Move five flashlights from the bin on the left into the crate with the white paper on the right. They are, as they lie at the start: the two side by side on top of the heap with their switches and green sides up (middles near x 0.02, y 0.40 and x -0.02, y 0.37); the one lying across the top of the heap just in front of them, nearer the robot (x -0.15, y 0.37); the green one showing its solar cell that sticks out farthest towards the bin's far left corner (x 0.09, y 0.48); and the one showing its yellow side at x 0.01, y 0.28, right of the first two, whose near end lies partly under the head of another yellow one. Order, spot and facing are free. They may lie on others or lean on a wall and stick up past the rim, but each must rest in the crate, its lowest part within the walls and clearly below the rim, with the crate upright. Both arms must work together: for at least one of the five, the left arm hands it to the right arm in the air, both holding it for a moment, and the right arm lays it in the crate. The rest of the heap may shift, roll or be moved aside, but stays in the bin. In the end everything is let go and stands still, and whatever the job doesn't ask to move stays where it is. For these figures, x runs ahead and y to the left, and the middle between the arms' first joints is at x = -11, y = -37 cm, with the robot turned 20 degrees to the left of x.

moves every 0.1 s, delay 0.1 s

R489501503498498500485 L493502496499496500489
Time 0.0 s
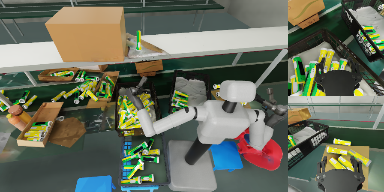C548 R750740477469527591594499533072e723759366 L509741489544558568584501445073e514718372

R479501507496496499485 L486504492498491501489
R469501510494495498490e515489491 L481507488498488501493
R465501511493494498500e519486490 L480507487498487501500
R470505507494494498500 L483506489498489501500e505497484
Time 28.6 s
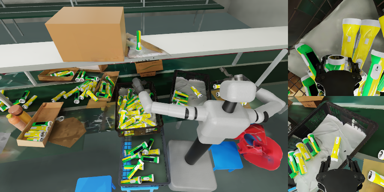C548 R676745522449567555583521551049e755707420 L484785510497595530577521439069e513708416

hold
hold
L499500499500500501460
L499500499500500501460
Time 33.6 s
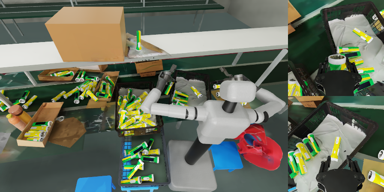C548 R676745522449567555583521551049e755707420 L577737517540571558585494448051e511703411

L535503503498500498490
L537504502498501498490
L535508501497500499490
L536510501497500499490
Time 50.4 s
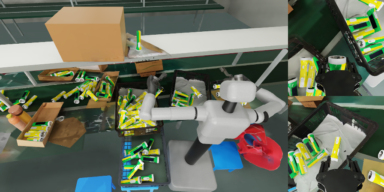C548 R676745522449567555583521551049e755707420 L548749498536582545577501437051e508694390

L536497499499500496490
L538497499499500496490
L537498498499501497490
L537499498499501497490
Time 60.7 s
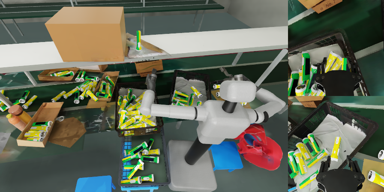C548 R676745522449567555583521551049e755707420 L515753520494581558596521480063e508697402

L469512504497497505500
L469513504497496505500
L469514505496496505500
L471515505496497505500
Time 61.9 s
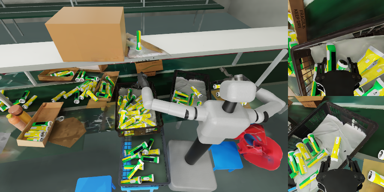C548 R676745522449567555583521551049e755707420 L477769524466584542590542488063e513701419

L487508503497499504500
L488508503497499503500
L491506503498499502500
L492504503
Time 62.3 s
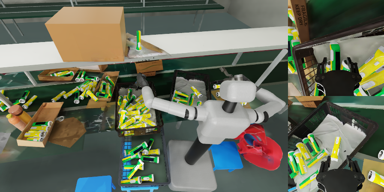C548 R676745522449567555583521551049e755707420 L471772525461584538588546489063e515702423

L494504503499500502500
L495503502
L497503502e503496506
L496503501499500501500e503495506
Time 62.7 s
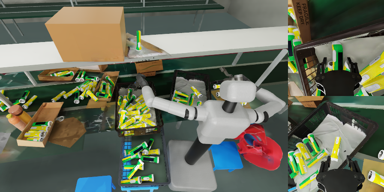C548 R676745522449567555583521551049e755707420 L468774525459584536587547489063e516703426

L494501502
L497501504500500502500
L499501502
L502501501
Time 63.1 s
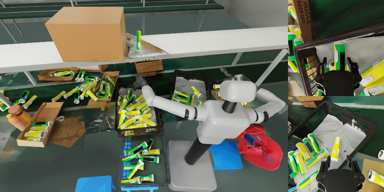C548 R676745522449567555583521551049e755707420 L466774525457583535586549489063e517702427

L502501501
hold
hold
L499511500500500500506
L496521498500500500506
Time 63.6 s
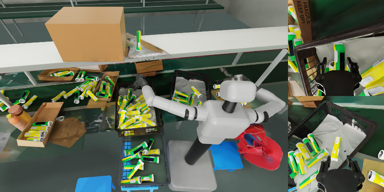C548 R676745522449567555583521551049e755707420 L466775526457583536586549489064e517702427

L497516497
L495513497
L495514499
L495515498
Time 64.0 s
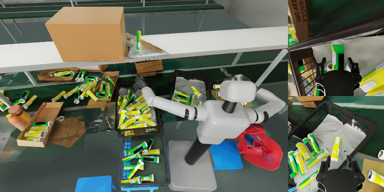C548 R676745522449567555583521551049e755707420 L464782525457583536586549489069e518704428

L496510499
L497508499
L497508499
L498508499
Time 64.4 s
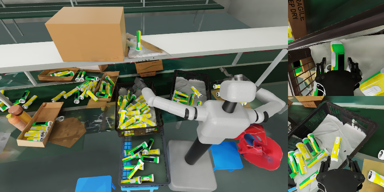C548 R676745522449567555583521551049e755707420 L463786524457583536586549489069e519706429

L499507499
L498506499
L498506499
L498506499
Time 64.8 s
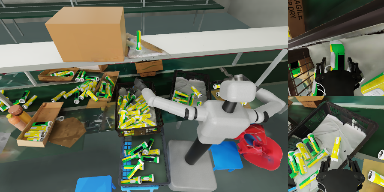C548 R676745522449567555583521551049e755707420 L462788524457583536586549489069e519707430

L499504499
L500502499
hold
hold
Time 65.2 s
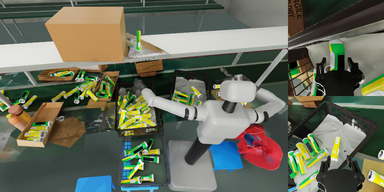C548 R676745522449567555583521551050e755707420 L461789524457583535586549489069e520708430

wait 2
L500501500499500500460
L500500500499500500460
L500499501500500500460
L500499501500500500460
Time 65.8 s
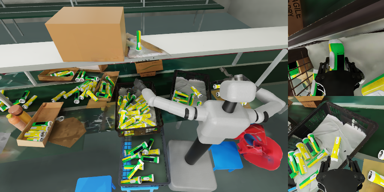C548 R676745522449567555583521551050e755707420 L461790523457583535586549489048e520708431

L500499501500500500460
L500499501500500500460
L503490493
L505480485
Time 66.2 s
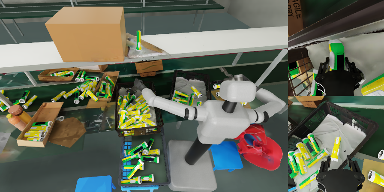C548 R676745522449567555583521551050e755707420 L462789523457583535586549488048e519707429

L511468479
L518461477502500499490
L525458480503501499490
L526458482503500499490
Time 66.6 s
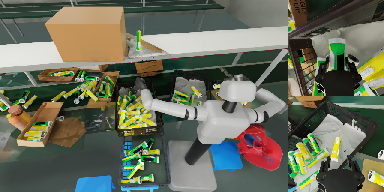C548 R676745522449567555583521551050e755707420 L467777514457583535586549489048e512701417

L517474492
L506490499
hold
hold
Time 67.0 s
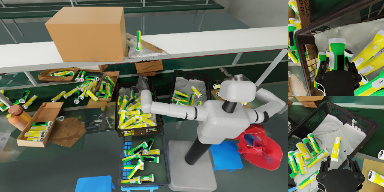C548 R676745522449567555583521551050e755707420 L473768511458583537587549490048e510699409

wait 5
L512496503503502498490
L524492507507504495490
L531489510508505494490
L531488509507504495490
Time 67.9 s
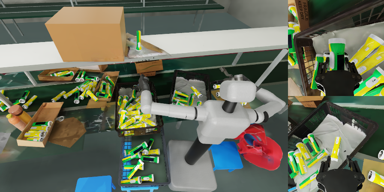C548 R676745522449567555583521551050e755707420 L479766513463582543589545490048e509698406

L532487510506504495490
L533487510506504495490
L533486511506503495490
L533486511505503495490
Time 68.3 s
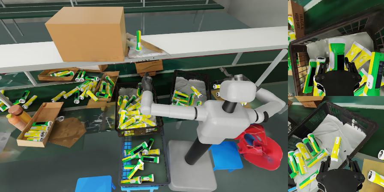C548 R676745522449567555583521551050e755707420 L492761516472581551592539490048e508697403

L533487512504503495490
L533487512504502495490
L535488512504502495490
L536489512504503495490
